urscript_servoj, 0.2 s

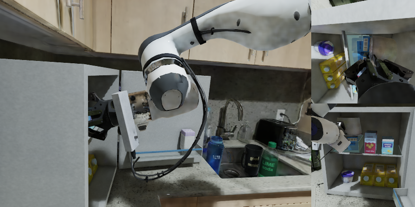R joints 6 -2 18 -125 128 154 -47, 618 306 349, 69 68 -26, 19 18 97, 20. Camera 164 495 489, 63 -76 -17, -76 -65 6
servoj([0.1019, -0.0269, 0.3127, -2.1741, 2.2391, 2.6843, -0.8189])
rq_move(196)

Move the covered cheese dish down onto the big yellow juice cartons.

servoj([0.1066, -0.0257, 0.3128, -2.1733, 2.2511, 2.6883, -0.8361])
rq_move(255)
